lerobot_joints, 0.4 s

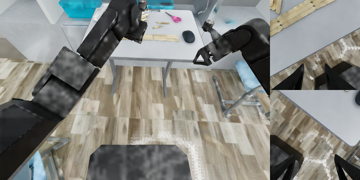R joints -32 40 26 -96 -53 9 83, 588 -255 95, 34 24 -91, 57 -82 0, 76. L joints 48 -6 -38 80 30 8 -89, 667 20 122, 37 -22 -90, -52 -86 0, 40. Torso joints 160. Base. Camera 217 26 461, 50 0 -86, 0 -100 0
{"right_j1.pos": -32.5, "right_j2.pos": 40.0, "right_j3.pos": 26.5, "right_j4.pos": -95.9, "right_j5.pos": -52.7, "right_j6.pos": 9.1, "right_j7.pos": 83.3, "right_grip.pos": 76, "left_j1.pos": 47.5, "left_j2.pos": -6.0, "left_j3.pos": -38.1, "left_j4.pos": 80.3, "left_j5.pos": 30.3, "left_j6.pos": 8.2, "left_j7.pos": -89.0, "left_grip.pos": 40, "t1.pos": 160.0, "forward.pos": 0.0, "left.pos": 0.0, "turn_left.pos": 0.0}

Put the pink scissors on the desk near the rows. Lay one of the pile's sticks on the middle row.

{"right_j1.pos": -32.5, "right_j2.pos": 40.0, "right_j3.pos": 26.5, "right_j4.pos": -95.9, "right_j5.pos": -52.7, "right_j6.pos": 9.1, "right_j7.pos": 83.3, "right_grip.pos": 75, "left_j1.pos": 47.5, "left_j2.pos": -6.0, "left_j3.pos": -38.1, "left_j4.pos": 80.3, "left_j5.pos": 30.2, "left_j6.pos": 8.2, "left_j7.pos": -89.0, "left_grip.pos": 39, "t1.pos": 160.0, "forward.pos": 19.9, "left.pos": -1.1, "turn_left.pos": 0.0}
